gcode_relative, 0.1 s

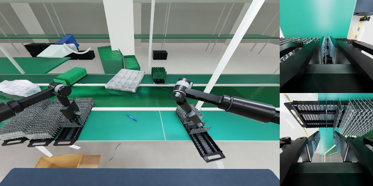R 480 -397 185, 11 -64 -76, 99 16 1, 36. L 537 479 92, 0 1 -100, -100 -2 0, 9. Base. Camera 107 1 750, 77 0 -63, 0 -100 0

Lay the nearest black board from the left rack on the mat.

T1 G91 G1 X0.0 Y0.0 Z0.0 A0.0 B0.0 C0.0 S37.5
T2 G91 G1 X0.0 Y0.0 Z0.0 A0.0 B0.0 C0.0 S0.0
